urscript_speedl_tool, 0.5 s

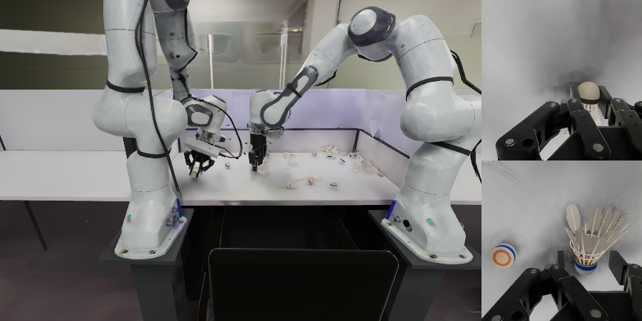R 78 461 1009, 0 100 -1, -50 -1 -86, 54. L -204 458 939, -34 94 0, -94 -34 7, 26. Camera 483, 0 39 92, 100 0 0

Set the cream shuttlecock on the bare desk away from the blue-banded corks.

speedl(in_tool([0.001, 0.000, 0.002, 0.00, 0.00, 0.00]), a=5) # right
rq_move(98) # right
speedl(in_tool([0.000, -0.001, 0.002, 0.00, 0.00, 0.00]), a=5) # left
rq_move(254) # left
